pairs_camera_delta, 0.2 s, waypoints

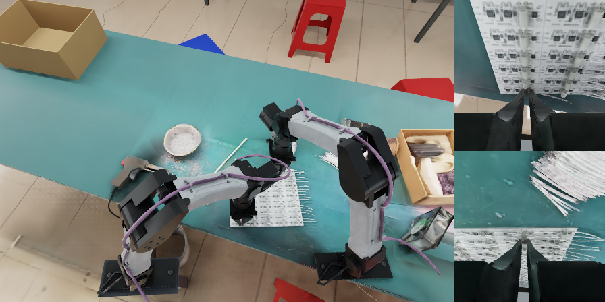R 180 69 869, 3 51 86, 100 -3 -1, 6. L 44 221 788, -1 51 86, 100 -1 2, 6. Camera 815, -2 -49 -87

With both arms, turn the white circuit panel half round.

R: position x=+1 y=-12 z=-20 rotation rx=+1.0 ry=+0.6 rz=+1.1 grip=-6 | L: position x=+1 y=-16 z=-14 rotation rx=+0.9 ry=+1.6 rz=+1.3 grip=-6
